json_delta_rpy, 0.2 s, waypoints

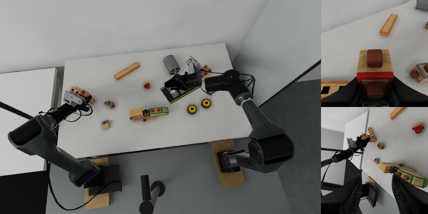R 302 -69 255, 13 85 -51, 19 -52 -83, 49. L 385 359 66, 71 -49 -50, -58 -82 -1, 31. Camera -46 -5 908, 37 -2 -93, -9 -100 -2

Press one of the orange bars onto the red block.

{"right": {"position": {"x": 14.6, "y": -5.1, "z": -21.4}, "rotation": {"roll": -6.2, "pitch": -0.3, "yaw": -0.8}, "grip": 0.53}, "left": {"grip": 0.00}}
